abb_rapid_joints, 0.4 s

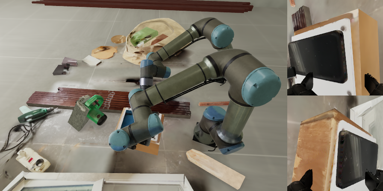R joints 131 -51 81 -142 -45 31, 362 438 173, -27 71 -65, -22 61 76, 88. L joints 126 -80 104 -91 -122 41, 347 563 184, 3 -62 -79, -4 79 -62, 88. Camera 140 1005 970, 27 -64 -72, -92 -39 0
T_ROB_R: MoveAbsJ [131.2,-51.1,81.1,-142.2,-45.1,31.2], vmax, fine, tool0;
T_ROB_R: g_MoveTo 87.6;
T_ROB_L: MoveAbsJ [126.3,-80.3,104.4,-90.7,-121.6,41.1], vmax, fine, tool0;
T_ROB_L: g_MoveTo 87.6;

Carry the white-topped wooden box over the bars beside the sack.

T_ROB_R: MoveAbsJ [130.4,-52.8,82.2,-141.6,-44.3,29.7], vmax, fine, tool0;
T_ROB_R: g_MoveTo 87.4;
T_ROB_L: MoveAbsJ [124.8,-81.5,105.2,-91.0,-122.5,39.6], vmax, fine, tool0;
